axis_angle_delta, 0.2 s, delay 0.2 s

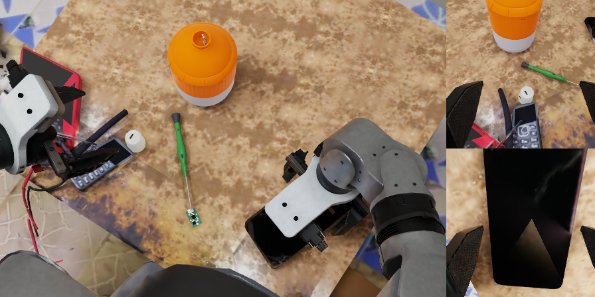R 260 4 24, -19 4 -98, 28 96 -2, 82. L 168 270 132, 76 -35 -55, -38 -92 5, 82. Camera 83 22 754, 23 16 -96, 58 -81 0

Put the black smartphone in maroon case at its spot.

right position: 0.8 -0.1 -0.8; rotation: 0.17 -0.62 -0.77 1.3; gripper: 7.9
